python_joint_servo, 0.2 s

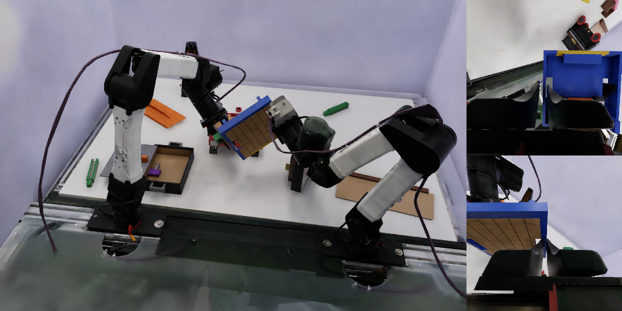R joints 58 71 16 66 26 -35, 262 -66 214, 84 51 18, 37 -79 49, 6. L joints -24 103 78 -65 41 -42, 224 66 134, -27 -60 -76, 38 -79 48, 15. Camera -714 -79 863, 77 11 -63, 14 -99 0
right.servo_j([1.008, 1.232, 0.279, 1.155, 0.454, -0.613])
right.gripper.move(0.006)
left.servo_j([-0.415, 1.805, 1.359, -1.126, 0.720, -0.724])
left.gripper.move(0.015)

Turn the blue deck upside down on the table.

right.gripper.move(0.000)
left.servo_j([-0.415, 1.795, 1.357, -1.123, 0.718, -0.726])
left.gripper.move(0.014)
